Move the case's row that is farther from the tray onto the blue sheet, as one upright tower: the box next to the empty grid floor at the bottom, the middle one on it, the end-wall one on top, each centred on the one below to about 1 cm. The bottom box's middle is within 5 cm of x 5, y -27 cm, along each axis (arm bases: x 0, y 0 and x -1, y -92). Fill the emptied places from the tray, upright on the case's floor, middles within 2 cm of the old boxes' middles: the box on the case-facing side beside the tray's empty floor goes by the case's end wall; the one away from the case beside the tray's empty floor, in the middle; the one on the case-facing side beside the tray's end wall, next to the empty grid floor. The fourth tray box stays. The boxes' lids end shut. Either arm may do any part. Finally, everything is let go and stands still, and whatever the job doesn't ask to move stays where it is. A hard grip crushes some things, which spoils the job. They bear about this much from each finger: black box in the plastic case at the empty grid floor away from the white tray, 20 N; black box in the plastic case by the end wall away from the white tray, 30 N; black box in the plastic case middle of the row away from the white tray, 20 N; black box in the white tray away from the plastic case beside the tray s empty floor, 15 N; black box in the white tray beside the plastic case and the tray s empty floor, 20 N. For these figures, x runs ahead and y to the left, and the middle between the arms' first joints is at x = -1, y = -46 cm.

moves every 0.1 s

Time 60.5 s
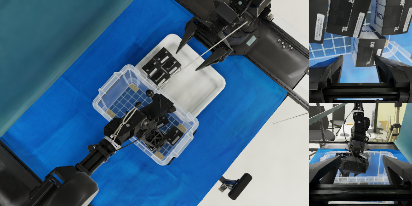C579 R524729327433498426426498567070 L496793279515597483573478436053

L486511507499498504500
L487511507499498503500
L500500500500500500500
hold
hold
L499502500
L499502500
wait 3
L499498500
L499495500
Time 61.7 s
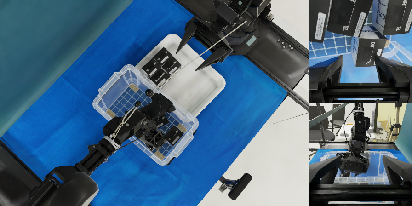C579 R524729327433498426426498567070 L495793279514598483574478436053

L499494501
L501493500500500500511
L503492499500500499511
L504492498501500499507
